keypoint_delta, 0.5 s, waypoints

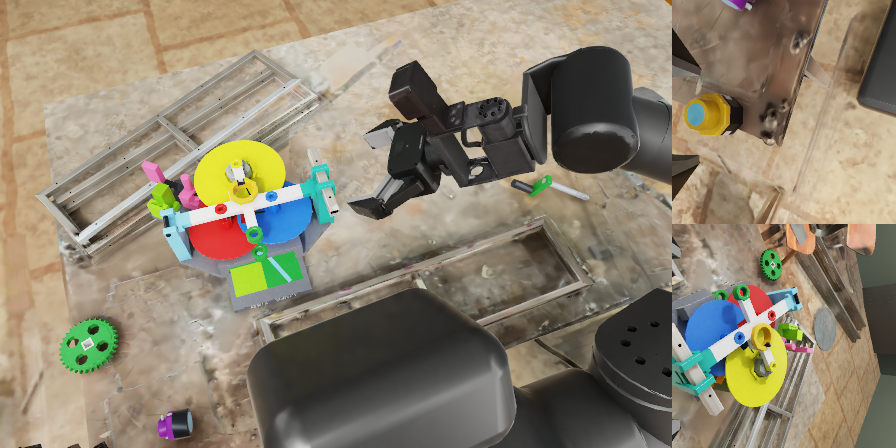R 24 550 411, -80 57 17, 21 0 98, 106. L -371 801 63, -17 96 21, -77 0 -64, 60. Camera 877, 0 86 52, 100 0 0

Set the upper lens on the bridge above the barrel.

R500500500499500496501500505 L500504498492497493499502499
